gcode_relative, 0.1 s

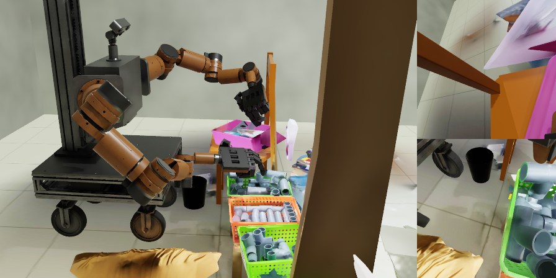R 522 -91 189, -13 58 -80, -90 28 35, 119, tips -95 -57 162, -155 -182 142, -131 -204 139, -37 -90 42, -19 -109 35. L 601 297 310, 30 46 -84, 63 -75 -19, 28, tips -96 76 147, -98 118 149, -62 118 142, -37 90 43, -18 109 35. Camera 568 -1835 973, -10 93 -34, 99 11 0

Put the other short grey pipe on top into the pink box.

T1 G91 G1 X-2.5 Y4.2 Z-5.1 A0.0 B0.0 C0.0 S118.6
T2 G91 G1 X-0.1 Y0.1 Z-6.1 A0.0 B0.0 C0.0 S26.5
